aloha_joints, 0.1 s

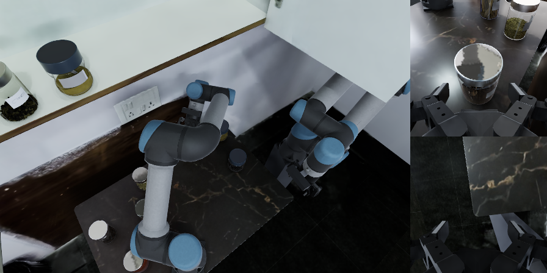R joints -152 -120 127 -98 -90 14, -134 -109 238, 1 1 -100, 97 -25 0, 85. L joints -191 -48 70 -62 -86 184, 411 19 105, -34 67 -66, 89 45 0, 85. Camera -127 409 1151, 39 -37 -84, -69 -72 0
[-3.333, -0.842, 1.215, -1.090, -1.497, 3.206, 1.00, -2.646, -2.102, 2.225, -1.703, -1.574, 0.251, 1.00]

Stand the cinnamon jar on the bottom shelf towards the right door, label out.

[-3.331, -0.822, 1.340, -1.125, -1.487, 3.197, 1.00, -2.646, -2.102, 2.225, -1.703, -1.574, 0.251, 1.00]
